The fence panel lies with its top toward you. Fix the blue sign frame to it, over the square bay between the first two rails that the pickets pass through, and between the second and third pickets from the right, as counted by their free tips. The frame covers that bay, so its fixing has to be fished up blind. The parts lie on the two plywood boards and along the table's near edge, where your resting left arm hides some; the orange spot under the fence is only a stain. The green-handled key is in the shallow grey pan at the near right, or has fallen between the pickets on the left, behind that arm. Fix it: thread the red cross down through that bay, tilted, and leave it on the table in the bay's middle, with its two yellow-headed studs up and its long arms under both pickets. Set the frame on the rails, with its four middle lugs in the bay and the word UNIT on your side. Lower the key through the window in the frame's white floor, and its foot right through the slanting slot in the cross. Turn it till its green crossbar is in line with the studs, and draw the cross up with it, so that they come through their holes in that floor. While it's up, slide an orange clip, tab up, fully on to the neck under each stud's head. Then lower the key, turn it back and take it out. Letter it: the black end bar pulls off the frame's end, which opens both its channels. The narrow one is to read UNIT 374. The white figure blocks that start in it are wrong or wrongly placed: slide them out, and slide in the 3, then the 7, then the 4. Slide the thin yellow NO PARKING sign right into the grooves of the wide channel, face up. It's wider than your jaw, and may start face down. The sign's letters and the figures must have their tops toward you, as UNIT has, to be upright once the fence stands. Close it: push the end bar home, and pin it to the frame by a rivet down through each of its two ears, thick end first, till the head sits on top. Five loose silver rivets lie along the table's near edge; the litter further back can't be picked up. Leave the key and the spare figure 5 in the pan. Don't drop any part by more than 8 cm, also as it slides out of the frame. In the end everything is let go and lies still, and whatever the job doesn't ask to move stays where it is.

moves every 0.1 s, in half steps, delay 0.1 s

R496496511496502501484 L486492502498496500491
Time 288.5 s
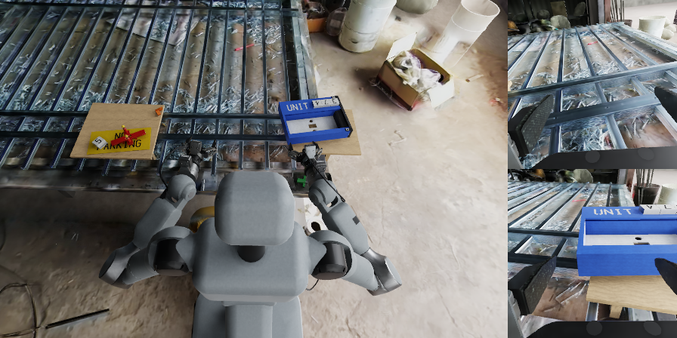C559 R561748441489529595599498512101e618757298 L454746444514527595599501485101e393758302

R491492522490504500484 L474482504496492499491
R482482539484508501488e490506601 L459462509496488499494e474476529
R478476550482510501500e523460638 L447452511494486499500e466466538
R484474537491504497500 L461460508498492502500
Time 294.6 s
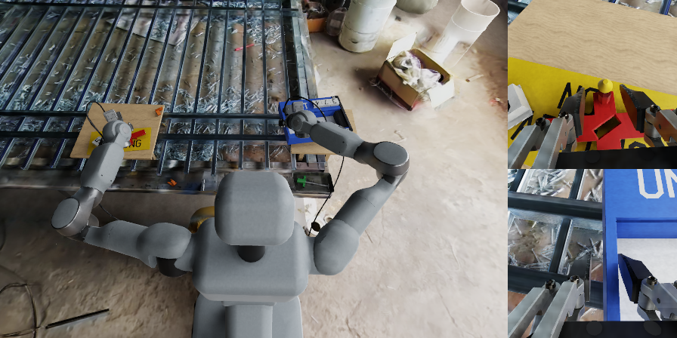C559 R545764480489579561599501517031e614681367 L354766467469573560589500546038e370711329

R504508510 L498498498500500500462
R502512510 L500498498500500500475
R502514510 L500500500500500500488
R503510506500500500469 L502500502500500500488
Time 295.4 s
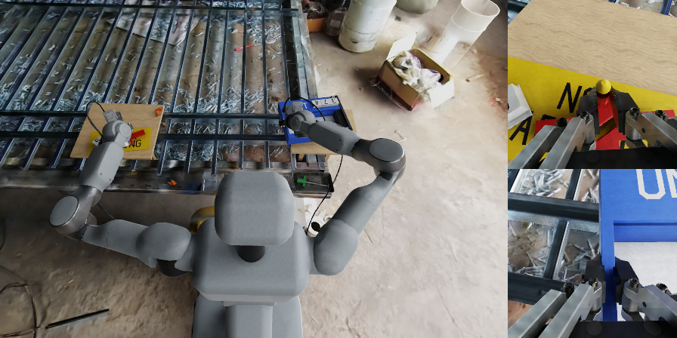C559 R545767482490578561599500516010e612680369 L354766467469573560589500546013e370708329

R502500500500500500491
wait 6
R502494498 L506474501
R502486498 L511448502
R504486477500490500491 L540454512504504497490
R510488460500480500491 L563480516503506493490
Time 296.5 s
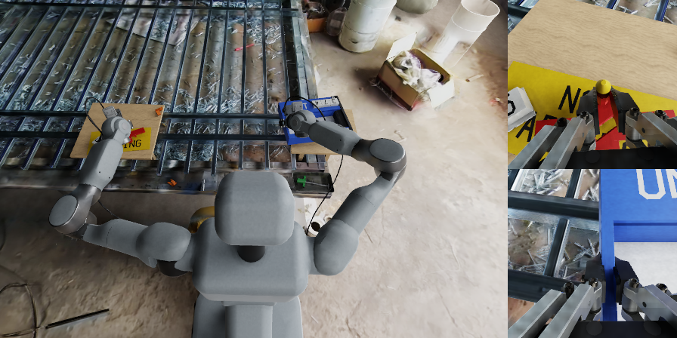C559 R545766480487579560598501520010e614679367 L357760467469574561589499546013e370708330

R513490457502480500491 L571498515501508494490
R510490460502482500491 L571496515501506496490e502490514
R507490458502480500491e525476466 L571498513503506495490e502488514
R508490460502480500491e523474466 L577502514501508496490
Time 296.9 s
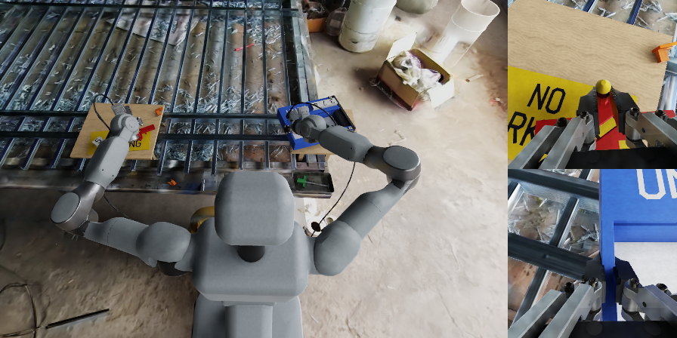C559 R548766470478579557594501534010e621678360 L371759470475574563591495542013e371707333

R506492475502488500491 L552504508499504496490
R511492478502488500491 L555500511501506496490
R512492472502482500491 L560500510501506496490
R515490469502482500491e517480469 L577502514503506493490
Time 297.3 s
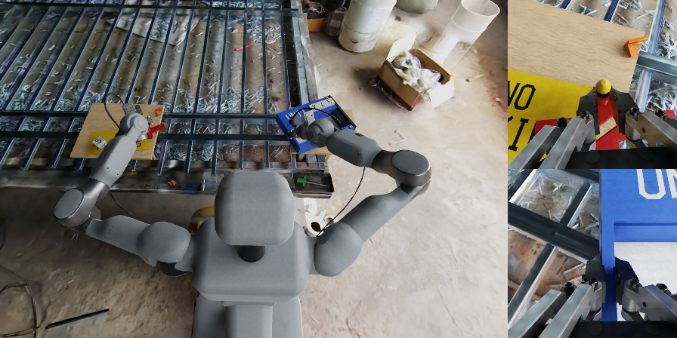C559 R549766464473579555590501544010e624675355 L381760472479575563592492539013e372708335

R509490480502488500491e505474481 L555500511503504495490
R509492480502486500491 L552502508501504496490e505490515
R512492476502482500491 L560504510501506494490e507490519
R518492473502482500491 L575502514501508496490
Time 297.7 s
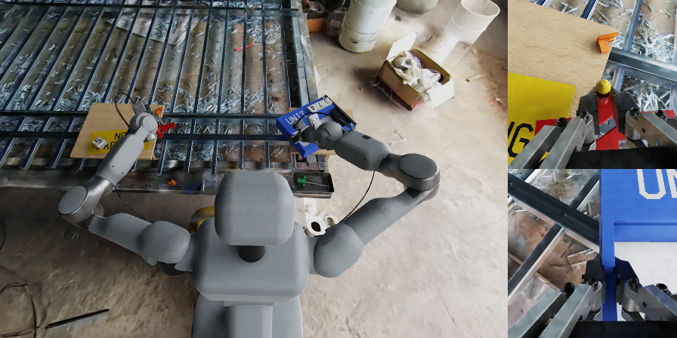C559 R552766458466579551584501554010e627673350 L393760474484574565592488536013e373708339

R510492484502488500491 L552502508
R510492484502488502491e502478486 L554502507501504496490
R513492478502482502491e503476481 L562502510501506494490
R520492474502480498491 L577504514501508494490
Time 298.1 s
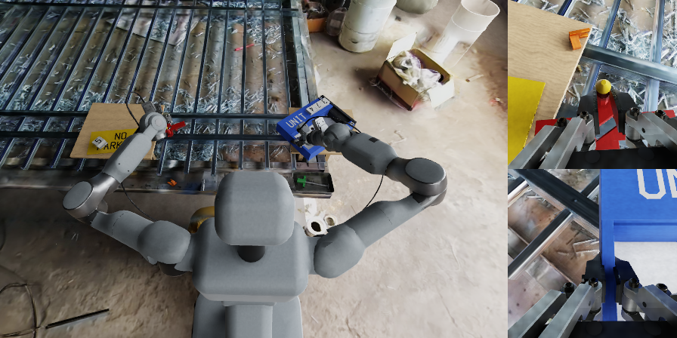C559 R554766452460579547577501564010e630671345 L405760476489574566593485533013e375709343

R516492485502488500491 L550500510
R514492488502488502491 L550500508501504496490
R517492483502482500491 L560500510501504494490e512496522
R521492480502482500491 L579502513501506494490e517498530
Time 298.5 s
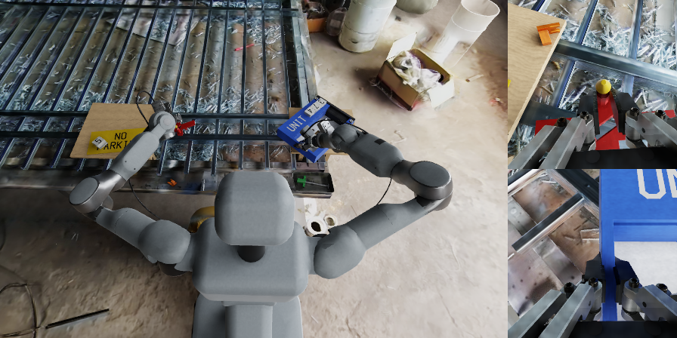C559 R557766446455580541569501573010e631670341 L417760478494574567594481530013e378710347

R514492489502488502491 L552502508502506498490
R514492489502488502491 L552504508501506496490
R518492485502484500491e500490490 L559502511501504496490
R519492483502484500491e502490489 L575504512501506494490
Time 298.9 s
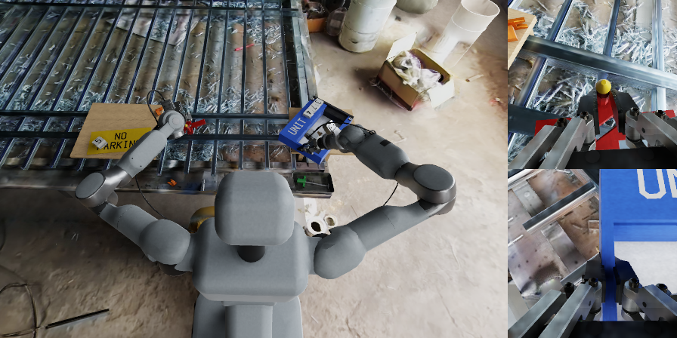C559 R561766442451579535560501580010e633670339 L429760481499574568594478526013e381710352

R515494491504488499491 L550504508501504496490
R513492494502488502491 L546504509501504496490
R517492491502486502491 L559506511501504494490
R520492489502486500491 L573506512501506494490
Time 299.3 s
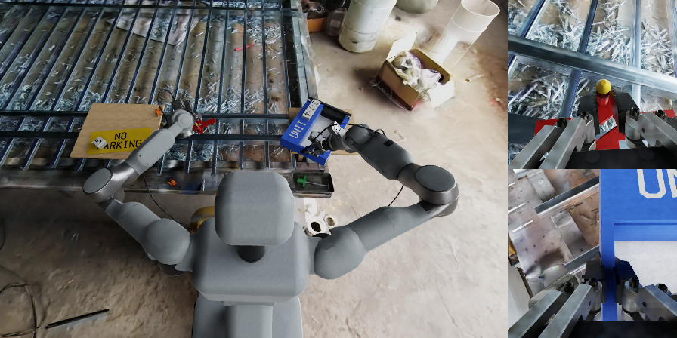C559 R564766438447579530551501586010e633670337 L441760483504573568594474523013e385712357

R515492495502490500491 L548506508
R513492496502490502491 L546506509499504496490
R515494491502486502491 L557506511501504496490
R519496493502486500491 L575504512503506493490
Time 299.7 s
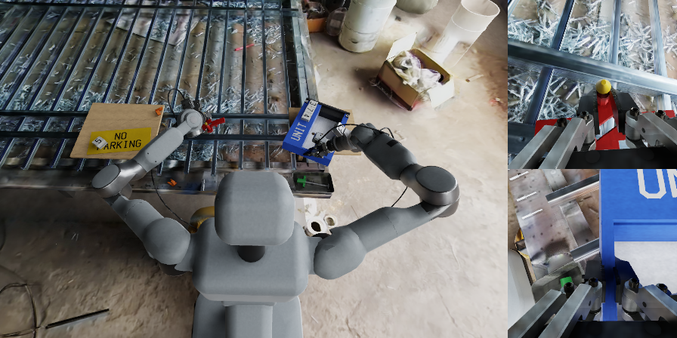C559 R567765434444579525542502591010e633670337 L453761485508572569594471519013e389714362

R514496500504492499491 L550504508
R506496501502496500491 L544506509499502496490
R504498501502496502491 L555506513501504496490
R506500499502494502491 L573504512501506494490
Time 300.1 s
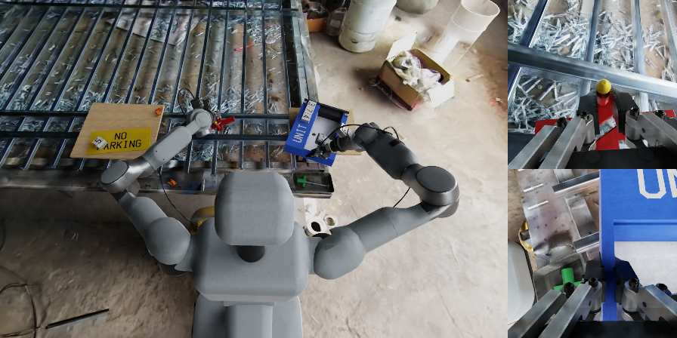C559 R569766433443579522537501593010e634670337 L465761487513571569593467516013e394715366

R504498501 L546506509
R501500504 L546506509501504496490
R499504504 L557504513501504496490
R498506502 L573506512501506494490e542522523
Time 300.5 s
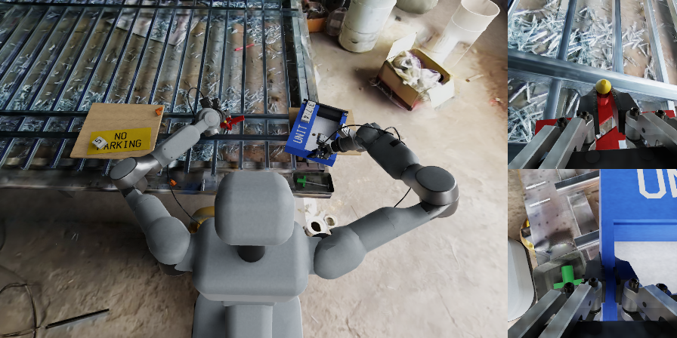C559 R570766433442579521535501594010e634670337 L477761489518570569592464513013e400717371

L546504509e529520514
L544506507499502496490
L555504513501504496490
L575504512503506493490
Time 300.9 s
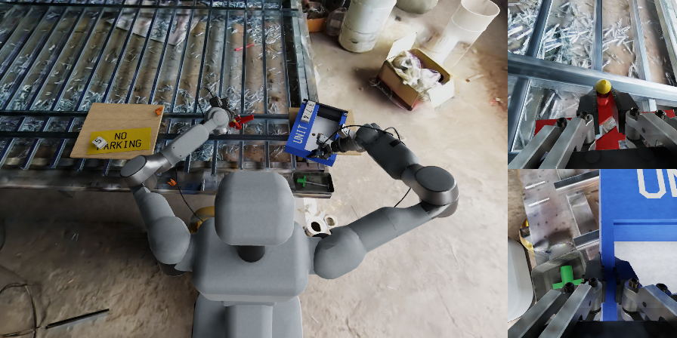C559 R570767433442579521535501594010e634670337 L489762491523569569591461509013e407720375

L540504510
L542506507500504498490
L555506513501504496490
L569504511501506494490
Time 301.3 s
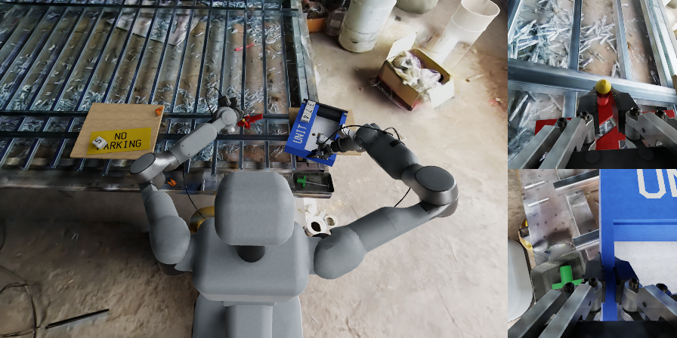C559 R570767433442579522535500594010e634671337 L500762493527567569590458506013e414721378

L540504508e530514509
L526504510500502498490e525514506
L530504509
L533504505502502498490
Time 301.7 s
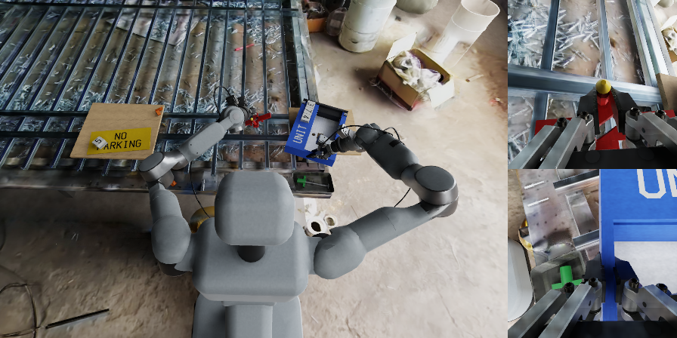C559 R570767433442579522535500594010e634671337 L510762495531566568589455503013e420723381

L527502504
L519506505500500498490
L515506504
L513504504500502498490
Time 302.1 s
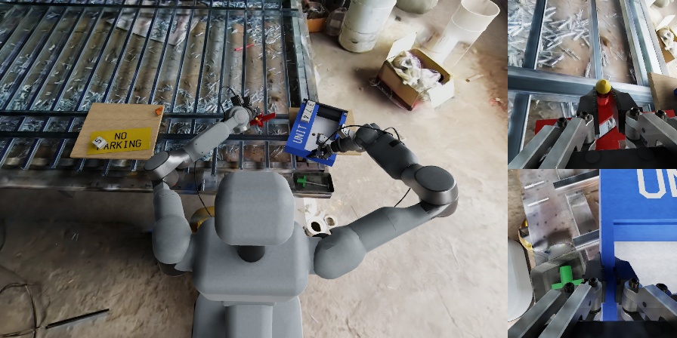C559 R570767433442579522535500594010e634671337 L515762496532566568589454502013e424723382

L513502504
L513502504
L514502502
L508502501
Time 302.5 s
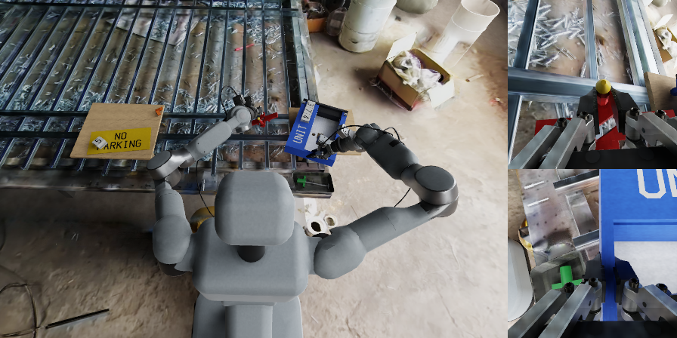C559 R570767433442579522535500594010e634670337 L518762496534566568588453502013e426723383

hold
hold
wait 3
R500500500500500500514 L496508501502500498490
R500500500500500500508 L494518499
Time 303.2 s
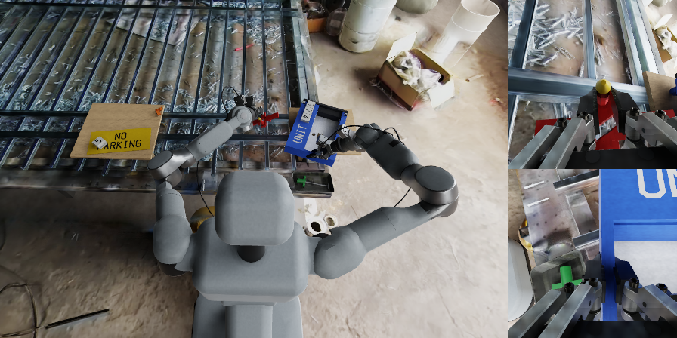C559 R570767433442579521535500594011e633670337 L519762497534565568588453501013e426724383

R500500502500500500523 L485538494501500494490
R503498504502500500517 L485546494501502492490
R507488503502500500518 L472560492499500494490
R509478503500500498509 L470562493499500494490
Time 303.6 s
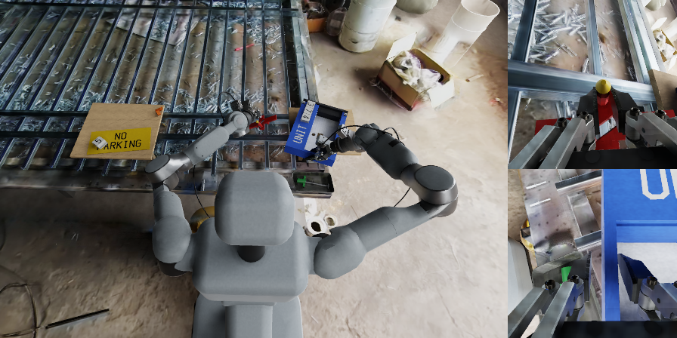C559 R569767432442579521535501594033e633670337 L516769496537562569586449500013e423727380

R512462502500502498505 L464554494
R516452501 L459542497498500502490
R515446504502508500506 L459532499499500508490
R513448504500516500506 L461532496500500510490
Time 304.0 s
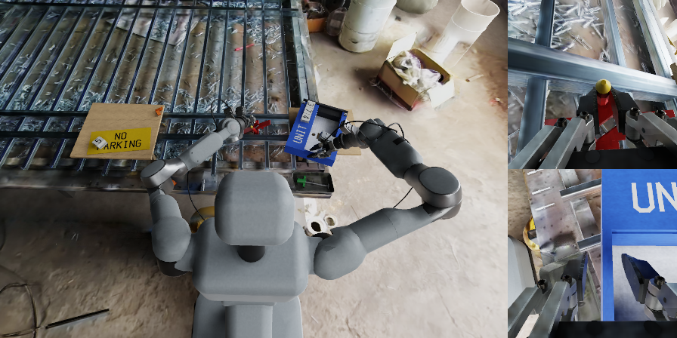C559 R571759432443579521535501593041e634669334 L509778496537562569586449500013e419730377

R503460508498526500510e519512458 L467524497500500522490
R498472511498534500507e520516460 L469518497500500535490
R487478510498536502509 L489504498500502538490e530486519
R487478508498536500507 L496506499500502538490e540488522
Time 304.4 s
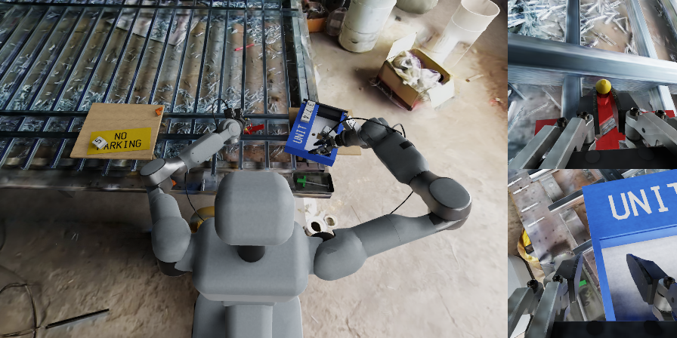C559 R572752434449580532557504582052e637671326 L501783496521569569595470501013e421728379

R489482508496536501510 L504510499500502535490
R487480510498536500507 L504512499498500537490
R490484512498536500509e497482492 L510512500499500529490
R490484514496534501506e490470502 L518512501501502518490
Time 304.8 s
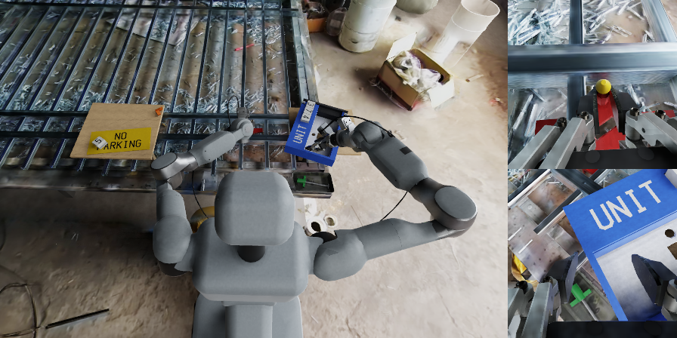C559 R570749437457580542576506565062e639671323 L502785496506573568600492500013e429726382

R497492519495534497509 L518520501500500512490
R496494523496536499507 L530524499499500506490
R492496526496534499509 L532522499
R493498530496534499506e463438536 L524524498e528494508
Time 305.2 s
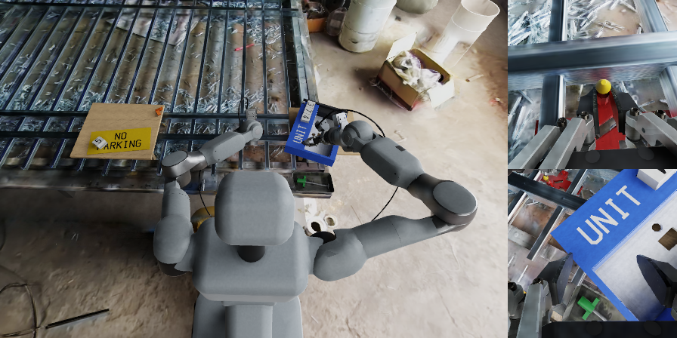C559 R568747442471582549592509539073e635664327 L508788496501573569600499500013e437725385

R496500535496534499509e453428544 L512522498e517492505
R504504538497536494506 L504514499
R505506544497536496509 L498508500500500502518
R499508545496534499506 L502504498500500502518
